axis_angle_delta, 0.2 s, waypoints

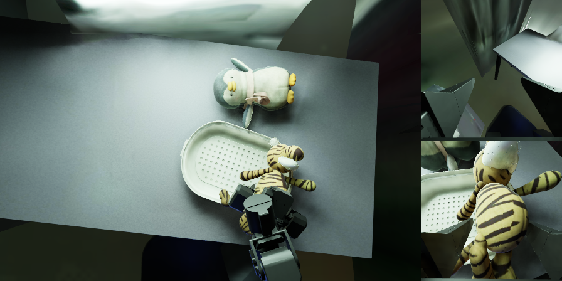R 202 -430 77, 21 -53 -82, -94 -33 -2, 85. L 356 246 279, 77 -2 -64, -3 -100 0, 86. Camera 360 -332 852, 7 -11 -99, -69 -72 4

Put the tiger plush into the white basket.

stay
